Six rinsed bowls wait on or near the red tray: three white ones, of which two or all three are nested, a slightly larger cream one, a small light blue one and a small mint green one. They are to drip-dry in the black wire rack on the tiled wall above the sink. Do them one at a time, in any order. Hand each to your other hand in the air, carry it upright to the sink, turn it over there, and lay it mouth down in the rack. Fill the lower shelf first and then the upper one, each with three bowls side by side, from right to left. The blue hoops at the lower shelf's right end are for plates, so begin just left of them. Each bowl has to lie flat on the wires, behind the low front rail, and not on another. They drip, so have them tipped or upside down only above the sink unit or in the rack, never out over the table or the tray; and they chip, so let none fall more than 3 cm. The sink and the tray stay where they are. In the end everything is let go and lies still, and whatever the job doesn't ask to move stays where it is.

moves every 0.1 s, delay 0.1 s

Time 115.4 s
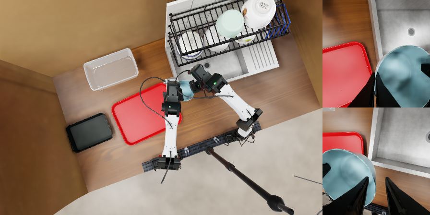C586 R546776296477597507590518540032 L521775288512590542597481513004

R499490500503500503500
R499489499503500503500
R499489500503500503500
R499489500503500503500
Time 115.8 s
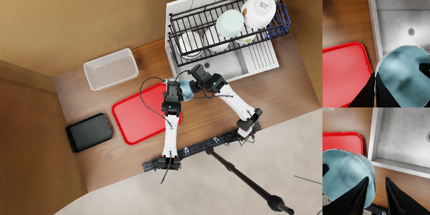C586 R546776296476597508590519540032 L521775288512590542597481513004

R500491500502500502500
R500495500
hold
hold
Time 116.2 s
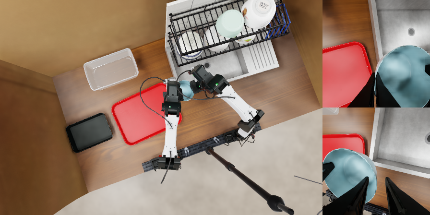C586 R546773296474596510589520540032 L521775288512590542597481513004

hold
R500500500500500500467
R500500500500500500467
R500500500500500500490
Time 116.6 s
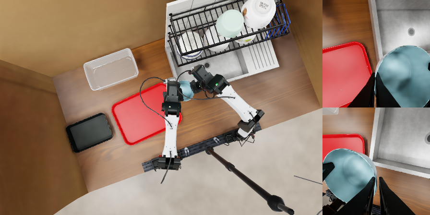C586 R546773296474596509589520541003 L521775288512590542597481513004

hold
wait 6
R500500501500501500508 L500500500500500500529
L500500500500500500529
L500500500500500500518
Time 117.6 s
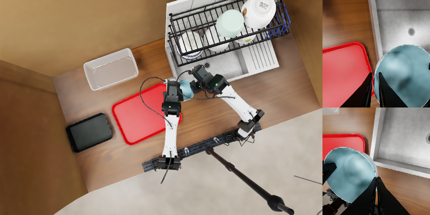C586 R546773296474596509590521539003 L520775288512590542597481513031

hold
hold
hold
L500491498
L499483496
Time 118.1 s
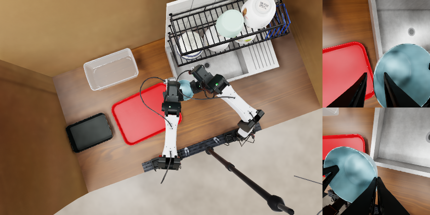C586 R546773296474596509590521539003 L520775288512590541597481513031

L492469492
L485459488
R506497506503499499500 L466467481
R513494512505498498500 L446476475504500500500
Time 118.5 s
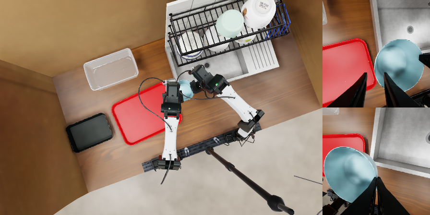C586 R546773296474596509589520540003 L518767285511591539597482515031

R527483525513496494500 L444485470503502499500
R540472536521494491500 L453489468503504499500
R536452533530491488500 L471494475503507499500
R528435525537489485500 L483497480502507499500
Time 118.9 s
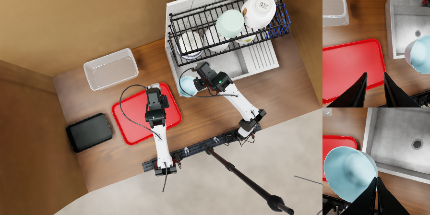C586 R555770305481596522588507547003 L497762277509591542596482519031

R514425512541487483500 L494498486501507499500
R506424501542487481500 L500498490501505499500
R502427497542488480500 L503497492502504499500
R503428499543490480500 L503497493502503498500
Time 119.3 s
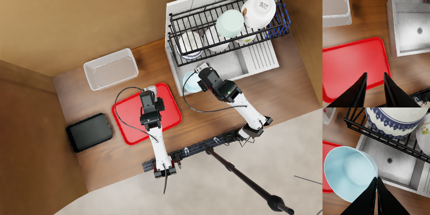C586 R555749306487582556578473557003 L495762275510591541597482516031

R506427498543492479500 L503497493502502498500
R510428495543493478500 L502497493
R515433493542494476500 L501497495
R518439491540495473500 L501498497
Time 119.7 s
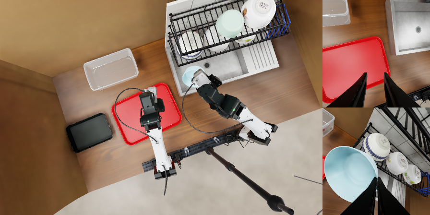C586 R552724305485547587567440544003 L496762273512590542597481514031

R520442489539495470500 L501500499
R521445487537495467500
R521450486536496464500
R518454486535496463500
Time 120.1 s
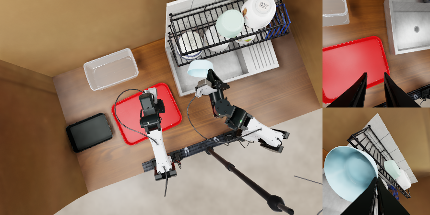C586 R557699302483504598557419513003 L496762273513590542597480513031

R510462491534495461500
R502467497535493461500
R491478516536491462500
R482487530538489464500
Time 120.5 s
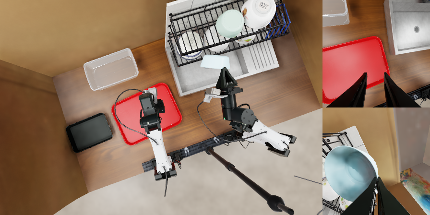C586 R565682302480471593536409479003 L496762273513590542597480513031

R470501544532488469500
R458515552525486472500
R452530555514487478500
R457529552507488485500
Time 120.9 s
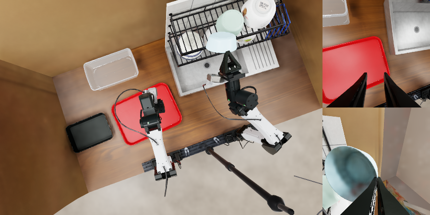C586 R561683320466453581515412455003 L496762273513590542597480513031

R468520539505490493500
R479511529505493499500
R486510520503494500500
R488513516501495500500
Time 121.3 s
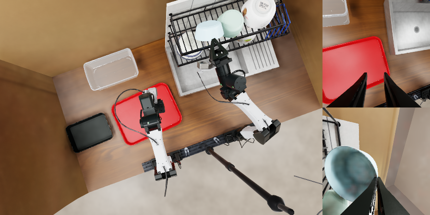C586 R553691332459453578511413453003 L496762273513590542597480513031

R492509511500496501500
R494504506500496502500
R495502504500497502500
R495502504500497502500
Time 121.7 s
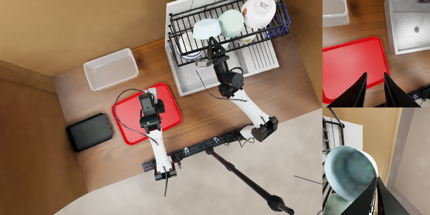C586 R552692333458452577512413452003 L496762273513590542597480513031

R495503505499497501500
R495504505499497501500
R496502504
R498499502
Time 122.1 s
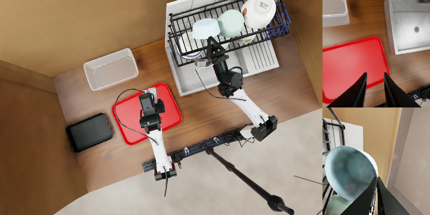C586 R551693334457452576513413453003 L496762273513590542597480513031

hold
hold
hold
hold
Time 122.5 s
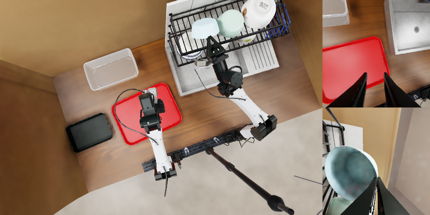C586 R551693334456452576514413453003 L496762273513590542597480513031

hold
R501503497
R502506495
R503510492498501499500
R503516490495501498500
R504517487493500497500
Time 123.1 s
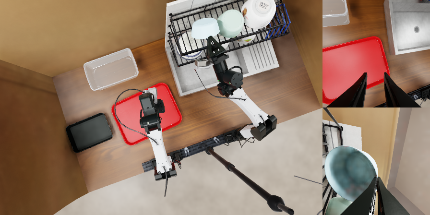C586 R551694334456451576514413452003 L496762273513590542597480513031

R506516486492500497500
R504519486492501497500
R502522487491501497500
R501526488490501497500
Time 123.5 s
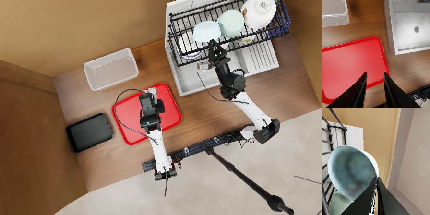C586 R553694330455455577513411456003 L496762273513590542597480513031

R502528489489501497500
R501530491489501497500
R500533492490502497500
R499534494491502497500
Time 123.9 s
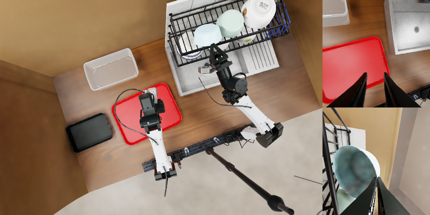C586 R555695326455458579513410459004 L496762273513590542597480513031

R498536495492502497500
R498536497492501497500
R497536498492501497500
R496534499492501497500
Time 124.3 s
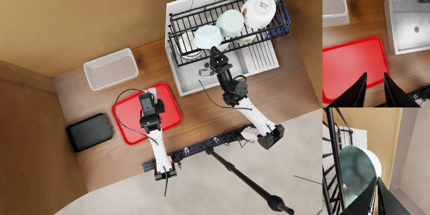C586 R556697325455459579513409460004 L496762273513590542597480513031

R496533500492501496500
R495532501492501496500
R495531501492501496500
R495531501493501496500
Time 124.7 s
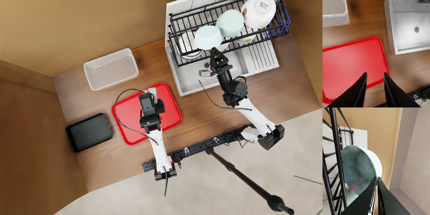C586 R556698324455458579513409460004 L496762273513590542597480513031

R495531502493501496500
R495529503493501497500
R495525505494501497500
R495519505495501497508
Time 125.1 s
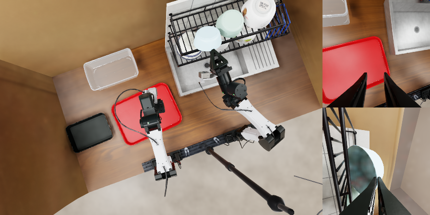C586 R556702323455461581512408463005 L496762273513590542597480513031

R496513505497500498500
R498507504
R499500502
R502493499
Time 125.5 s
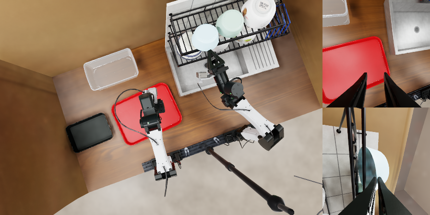C586 R554708325454468583508406468005 L496762273513590542597480513031

R503489497503500501500
R503488497503500502500
R503488497503500502500
R503488497503500501500
R503489497503500501500
R503489497503500501500
R503489497
R503493496498500500522
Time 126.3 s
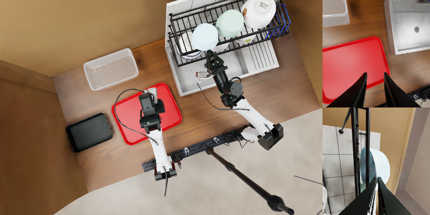C586 R554709325454468583508406468005 L496762273513590542597480513031

R503498494493500498522
R505501490486500497512
R508495483483501499500
R511482473484501502500
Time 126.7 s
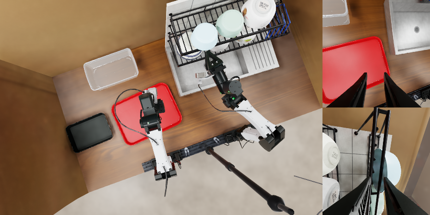C586 R554717325452489587497401486027 L496762273513590542597480513031

R513472466485501503500
R511461477484502503500
R507454490483503502500
R503457500486503504500
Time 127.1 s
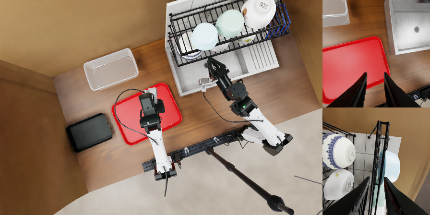C586 R556712317452509587491401506027 L496762273513590542597480513031

R497473505488502503500
R495493506492501502500
R495499505496501502500
R497502503497501502500
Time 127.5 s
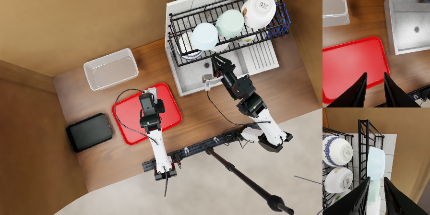C586 R557702317453518587493402517027 L496762273513590542597480513031

R498501502
R498501502
R498502502
R499502502
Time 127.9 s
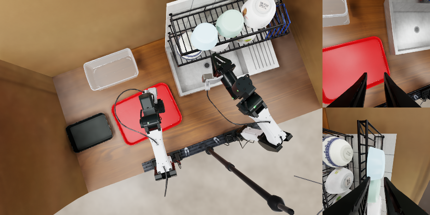C586 R556702317453519586494402518027 L496762273513590542597480513031

R499502501
hold
hold
hold
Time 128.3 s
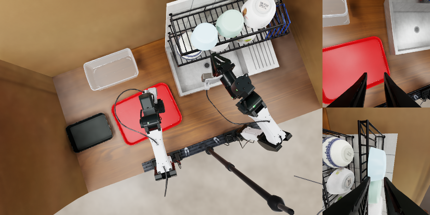C586 R556703318454519587494402519027 L496762273513590542597480513031

R496501507
R492502515
R490504523
R490505527
R492503529
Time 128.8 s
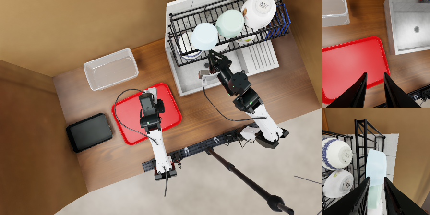C586 R553704324455521587494402520027 L496762273513590542597480513031

R493500528
R493499524502497500500
R493499521502497500500
R495499513502497500500
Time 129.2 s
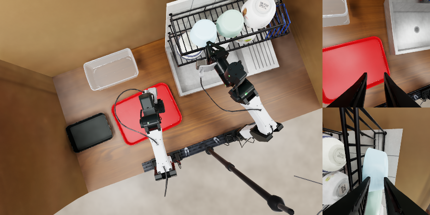C586 R551705332456520588495402520027 L496762273513590542597480513031

R496498506502497499500
R498497502502497499500
R499496501502497499500
R499499501501497499500
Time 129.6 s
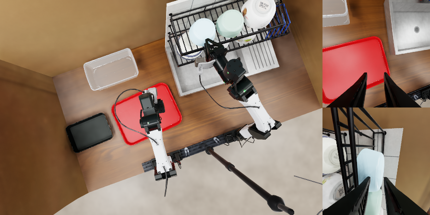C586 R550705334456520587495402520027 L496762273513590542597480513031

hold
hold
hold
hold
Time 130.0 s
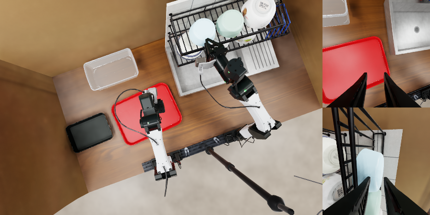C586 R550705334454520587494402519027 L496762273513590542597480513031

hold
hold
hold
hold
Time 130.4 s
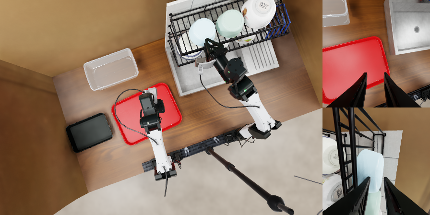C586 R550705334453519586494402519027 L496762273513590542597480513031

R503499493
R505498485
R510497467
R517495451
R519489440
R522486440501502502500
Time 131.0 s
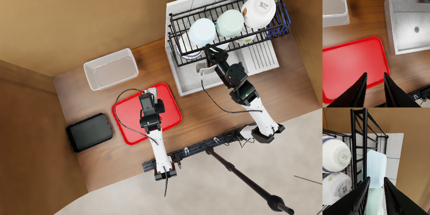C586 R552704323451520585493402518027 L496762273513590542597480513031

R520494455500503501500
R515503469498504500500
R509511485497504499500
R505514492496504498500
